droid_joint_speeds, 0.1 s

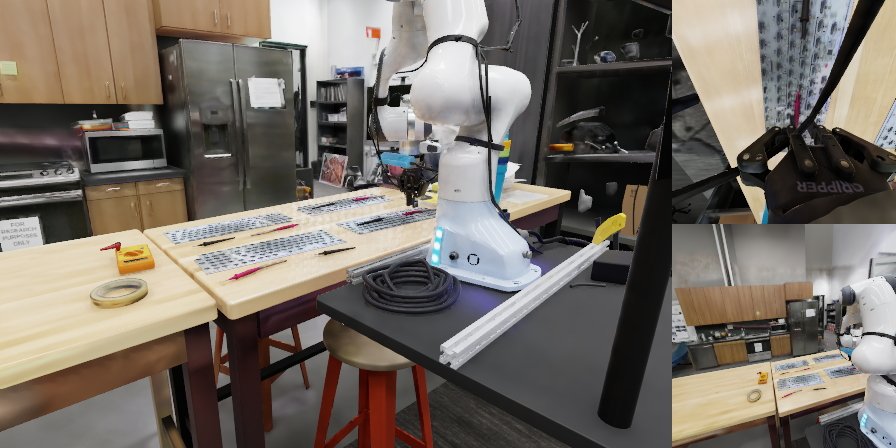R joints -15 22 -22 -139 18 162 45, 371 -325 42, -1 -6 -100, 99 -14 0, 26. Camera -413 720 358, 71 -64 -29, -67 -74 -1

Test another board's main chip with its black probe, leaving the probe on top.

[0.50, -0.37, -0.19, -0.54, -0.28, 0.21, 0.54, 0.70]
